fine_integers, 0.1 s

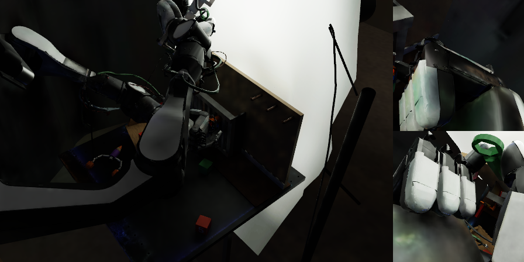R 625 67 360, 80 8 -59, 9 -100 -1, 14, tips 37 91 63, 38 50 69, 24 73 2, 39 70 -12, 51 69 -27. L 574 -28 102, 88 -15 -45, -18 -98 -4, 30, tips 11 -102 87, 10 -47 88, 14 -77 23, 30 -77 13, 48 -76 3. Camera 55 -595 775, 47 58 -67, 77 -63 0
62532,6659,35997,-27520,-1186,-13964,1398,3738,9058,6272,3837,4965,6872,2378,7270,242,3856,7033,-1175,5148,6859,-2709,57435,-2812,10216,26113,-2766,16081,2953,1101,-10222,8695,998,-4662,8777,1389,-7697,2325,3049,-7672,1300,4829,-7569,340

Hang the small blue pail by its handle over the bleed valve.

62527,6666,36024,-27508,-1213,-13962,0,3762,9077,6264,3837,4951,6877,2377,7270,241,3856,7033,-1175,5147,6859,-2709,57273,-2866,9502,26095,-2807,16063,0,1095,-10262,8704,998,-4660,8777,1389,-7697,2325,3049,-7672,1302,4829,-7569,340
